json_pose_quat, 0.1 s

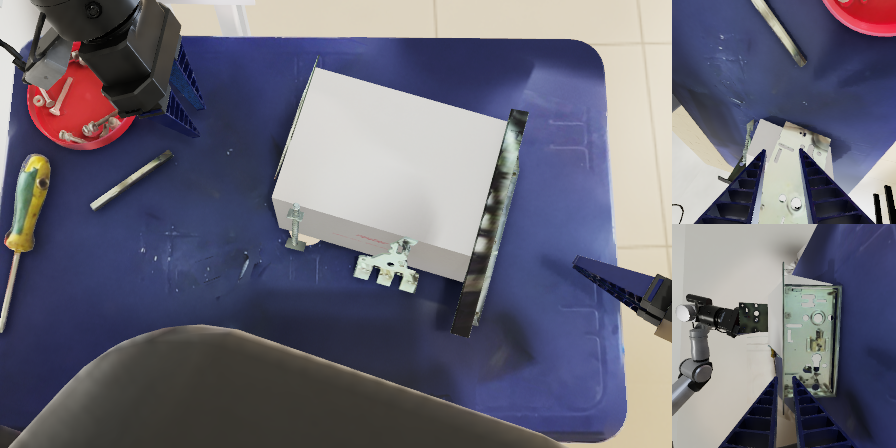R 355 -197 114, 27 93 -25, 3 -26 -96, 17. L 380 215 107, -21 -42 -88, 91 24 -33, 35. Camera 137 -16 906, 22 7 -97, 31 -95 0
{"right": {"position": [0.355, -0.197, 0.114], "rotation": [0.602, -0.787, 0.068, -0.116], "gripper": 0.017}, "left": {"position": [0.380, 0.215, 0.107], "rotation": [0.036, 0.568, 0.787, -0.238], "gripper": 0.035}}

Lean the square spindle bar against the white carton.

{"right": {"rotation": [0.602, -0.787, 0.068, -0.115], "gripper": 0.018}, "left": {"position": [0.367, 0.230, 0.101], "rotation": [-0.022, 0.549, 0.812, -0.194], "gripper": 0.034}}
